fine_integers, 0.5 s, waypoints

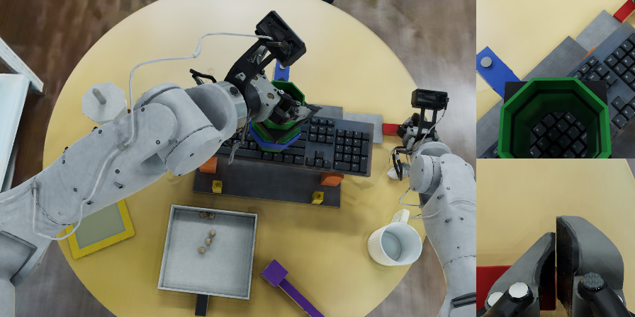R 678 -348 32, 79 -1 -61, 1 -100 3, 0. L 554 -15 355, 66 -59 -48, -68 -74 -2, 119. Camera 221 22 918, 31 5 -95, 16 -99 0
67788,-34796,3181,28011,380,13792,0,55393,-1535,35521,22606,-8989,13620,11878

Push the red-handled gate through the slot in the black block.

67837,-32563,3086,28305,650,13934,5284,55402,-1535,35542,22609,-8988,13609,11908
